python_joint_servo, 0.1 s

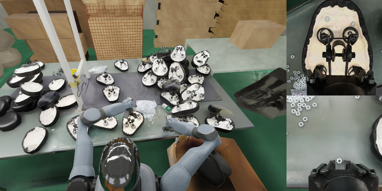R joints 40 40 -106 86 127 -28 22, 555 -334 14, 31 2 -95, 8 -100 0, 22. L joints 136 83 -80 -61 26 -43 30, 653 2 119, 26 -9 -96, 33 94 0, 76. Camera -128 -61 1224, 70 -4 -71, -3 -100 2
right.servo_j([0.690, 0.693, -1.852, 1.505, 2.210, -0.485, 0.385])
right.gripper.move(0.022)
left.servo_j([2.380, 1.453, -1.401, -1.067, 0.455, -0.750, 0.528])
left.gripper.move(0.076)

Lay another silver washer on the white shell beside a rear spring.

right.servo_j([0.682, 0.700, -1.853, 1.496, 2.210, -0.480, 0.378])
left.servo_j([2.382, 1.453, -1.402, -1.066, 0.455, -0.747, 0.528])
left.gripper.move(0.075)
